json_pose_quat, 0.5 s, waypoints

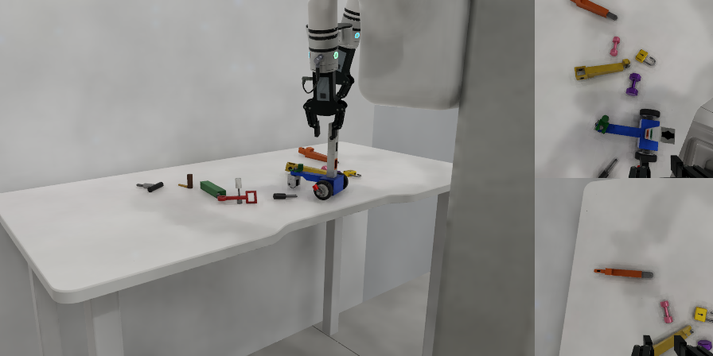R 386 -203 206, 33 -3 -94, -94 -7 -32, 30. L 227 -4 155, 13 -23 -96, -89 -45 -1, 31. Camera -465 763 318, 73 -63 -26, -65 -76 0
{"right": {"position": [0.386, -0.203, 0.206], "rotation": [0.100, -0.721, 0.673, -0.133], "gripper": 0.030}, "left": {"position": [0.227, -0.004, 0.155], "rotation": [0.066, 0.844, -0.519, 0.117], "gripper": 0.031}}

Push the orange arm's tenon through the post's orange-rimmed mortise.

{"right": {"position": [0.444, -0.273, 0.205], "rotation": [0.112, -0.840, 0.477, -0.233], "gripper": 0.031}, "left": {"position": [0.238, -0.042, 0.175], "rotation": [0.005, 0.805, -0.594, 0.000], "gripper": 0.032}}
